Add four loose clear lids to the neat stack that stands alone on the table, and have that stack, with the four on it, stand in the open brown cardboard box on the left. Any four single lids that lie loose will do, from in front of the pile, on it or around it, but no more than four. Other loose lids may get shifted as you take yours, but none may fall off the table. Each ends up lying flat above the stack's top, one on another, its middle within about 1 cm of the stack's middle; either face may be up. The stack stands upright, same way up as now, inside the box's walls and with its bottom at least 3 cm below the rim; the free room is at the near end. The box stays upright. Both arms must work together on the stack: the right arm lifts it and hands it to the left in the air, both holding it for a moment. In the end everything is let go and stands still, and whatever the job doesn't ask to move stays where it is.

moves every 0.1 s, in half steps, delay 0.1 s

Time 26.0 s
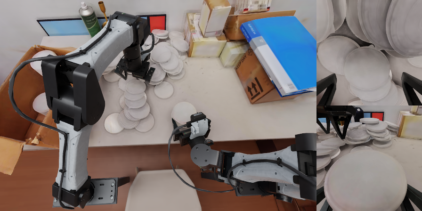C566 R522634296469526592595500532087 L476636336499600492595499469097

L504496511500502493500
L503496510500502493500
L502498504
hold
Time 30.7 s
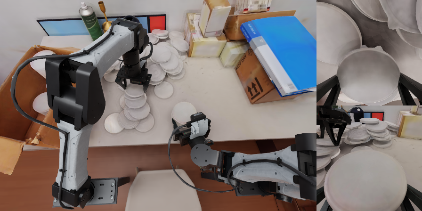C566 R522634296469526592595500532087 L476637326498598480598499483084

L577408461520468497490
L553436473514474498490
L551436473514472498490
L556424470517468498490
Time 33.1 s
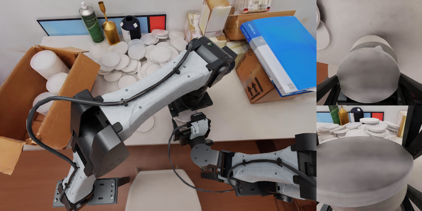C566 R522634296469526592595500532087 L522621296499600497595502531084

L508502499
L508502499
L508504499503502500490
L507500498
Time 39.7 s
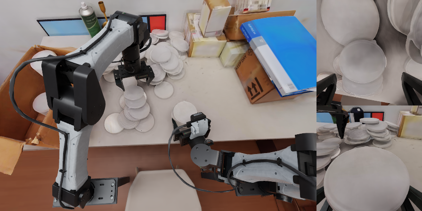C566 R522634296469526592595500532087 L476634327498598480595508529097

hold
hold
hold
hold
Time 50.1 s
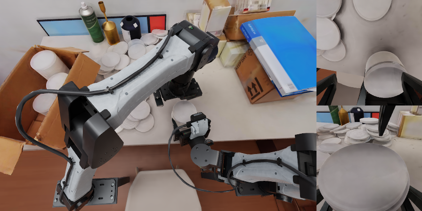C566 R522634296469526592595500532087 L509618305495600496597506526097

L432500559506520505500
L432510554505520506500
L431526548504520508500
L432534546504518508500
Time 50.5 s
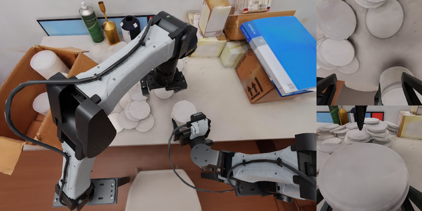C566 R522634296469526592595500532087 L500620313494600496598507520097

L433536545504518508500
L437534543504518508500
L441530538504516508500
L449528531502514507500
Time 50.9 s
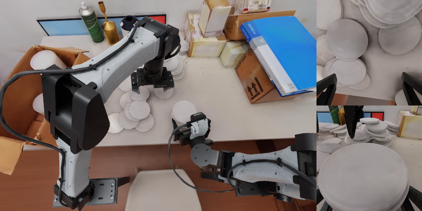C566 R522634296469526592595500532087 L491628320492600497599509513097

L457524527502512507500
L463520522502510507500
L468520519500510507500
L471520515500508507500
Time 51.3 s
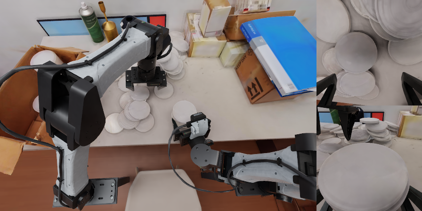C566 R522634296469526592595500532087 L485631324491600498599509508097

L474522515500506507500
L475524513500504507500
L476526512498504509500
L476528512497504508500
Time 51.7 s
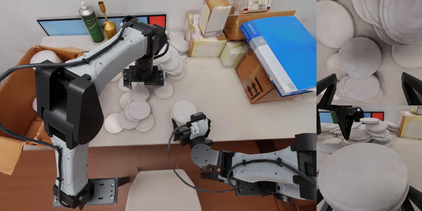C566 R522634296469526592595500532087 L483632326491600500599509506097

L476530512497504508500
L478528509497502508500
L484524505497502508500
L485522504497502508500
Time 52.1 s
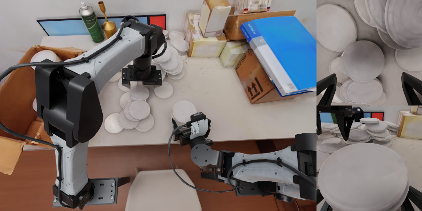C566 R522634296469526592595500532087 L482633327490600500599510505097

L488522503498500506500
L488522503498500506500
L486522502497500508500
L488516503498500506500
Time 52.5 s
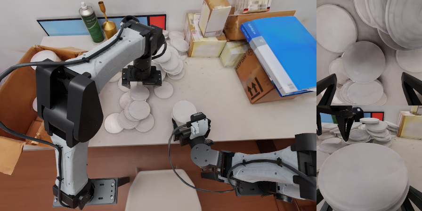C566 R522634296469526592595500532087 L482634327489599499599511504097

L490510503
L494504501
hold
hold
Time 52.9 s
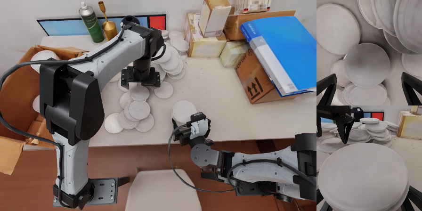C566 R522634296469526592595500532087 L480636327487599498599513504097

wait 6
L502496501
L502496501
hold
L502496501
L502496501
hold
L502496501
hold
L499512502496500502500
L496522502493498502500
L496526505493498502500
L496530502492498504500
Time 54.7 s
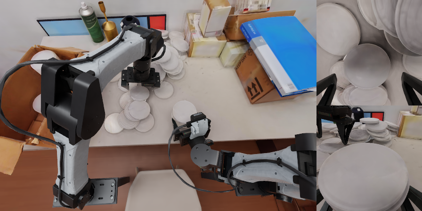C566 R522634296469526592595500532087 L480638327486599497599514505097

L497526500493500502500
L499522502495500504500
L499520502
L498522499495500504500
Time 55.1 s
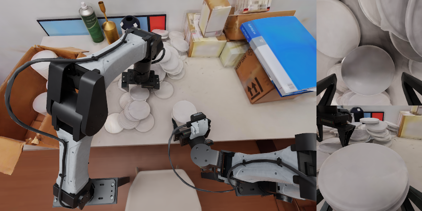C566 R522634296469526592595500532087 L479641327485599494599516504097

L497522498493500502500
L497524498493500502500
L497520498
L498514499
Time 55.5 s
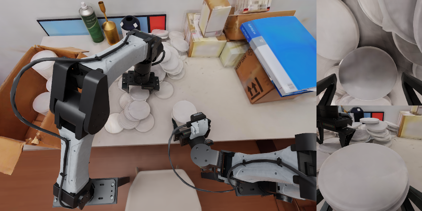C566 R522634296469526592595500532087 L479643326484598492599516504097

L498510499
L500510500
L500510500
L500510500
L500508500
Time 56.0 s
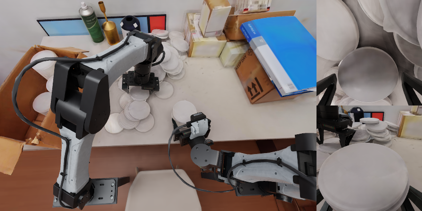C566 R522634296469526592595500532087 L479644326483598491598517504097

hold
hold
hold
hold
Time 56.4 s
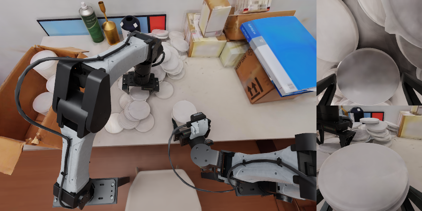C566 R522634296469526592595500532087 L479644326483598491598517504097

hold
hold
L500500500500500500493
L500500500500500500493
hold
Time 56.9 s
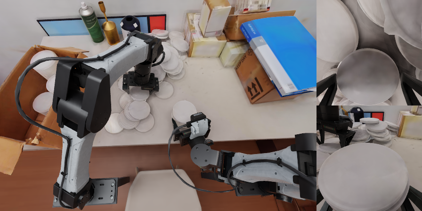C566 R522634296469526592595500532087 L479644326483598491598517504091

hold
hold
hold
L500500500500500500484
L500500500500500500484
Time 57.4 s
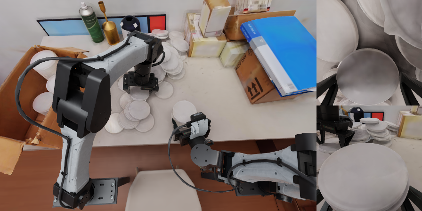C566 R522634296469526592595500532087 L479644326483598491598517504087

L500500500500500500492
L500500500500500500492
L500500500500500500492
L504476495
L508450493
L527418488505496496490
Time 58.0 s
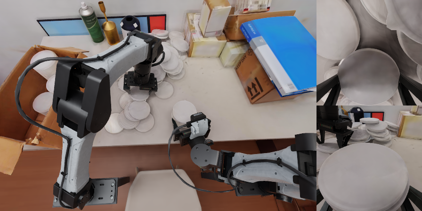C566 R522634296469526592595500532087 L478643325482598489598518503084

L543396483510494493490
L567388468518484489490
L588382456526478485490
L597376448529472482490
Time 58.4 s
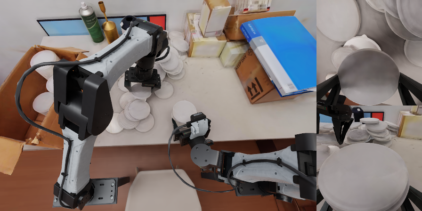C566 R522634296469526592595500532087 L485630321483598490598518506084

L595374444530468480490
L585396447527468481490
L575420447520472483490
L568436446516474485490
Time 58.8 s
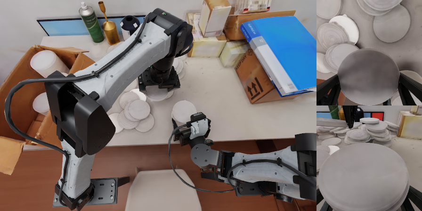C566 R522634296469526592595500532087 L499618313490599498598510517084

L567452445514478488490
L569460442514482488490
L570464440514484488490
L565468444514484488490
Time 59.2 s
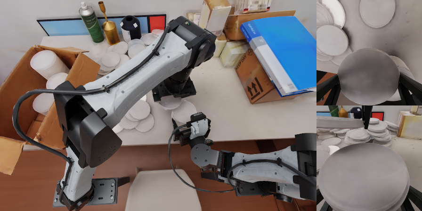C566 R522634296469526592595500532087 L511617303491600501597508523084

L558470454512486487490
L547472461511486488490
L533472473510488490490
L525482487509490492490
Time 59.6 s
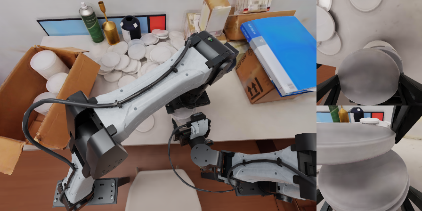C566 R522634296469526592595500532087 L519617296493600503596506527084

L520492497509492492490
L516498502508494493490
L510500497505496496490
L505504494
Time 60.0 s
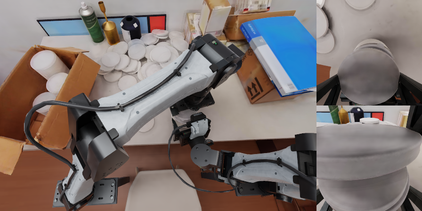C566 R522634296469526592595500532087 L521617297497600505596502529084

L505510494
L505516494
L503520492
L502520491
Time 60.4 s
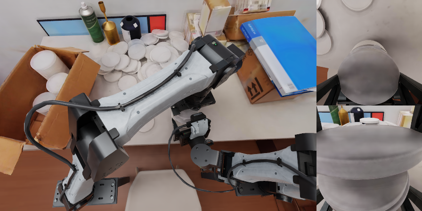C566 R522634296469526592595500532087 L523618298498600507596500530084

L500518490
L500514490
L500512490
L500512490
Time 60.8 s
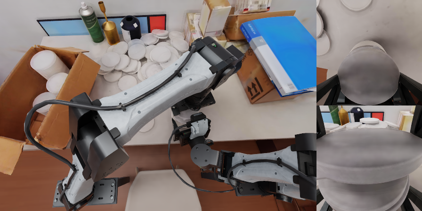C566 R522634296469526592595500532087 L523618298498600507596500530084

L500512490
L500512490
L499510492
L498506496
hold
